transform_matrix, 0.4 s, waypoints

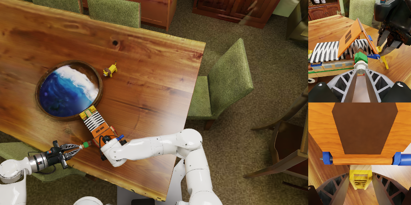R 314 178 112, 26 19 -95, 59 -81 0, 31. L 305 344 194, 42 -77 -48, -88 -48 0, 12. Camera 55 -39 1285, 41 -1 -91, -4 -100 -1
right matrix: 0.762 0.591 0.265 0.314 0.560 -0.807 0.190 0.178 0.326 0.003 -0.945 0.112; gripper: 0.031
left matrix: 0.230 -0.876 0.423 0.305 -0.418 -0.482 -0.770 0.344 0.879 0.000 -0.477 0.194; gripper: 0.012

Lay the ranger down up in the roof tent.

right matrix: 0.762 0.591 0.264 0.316 0.560 -0.806 0.190 0.180 0.325 0.004 -0.946 0.110; gripper: 0.018
left matrix: 0.229 -0.876 0.424 0.305 -0.419 -0.482 -0.770 0.344 0.879 -0.001 -0.477 0.194; gripper: 0.000
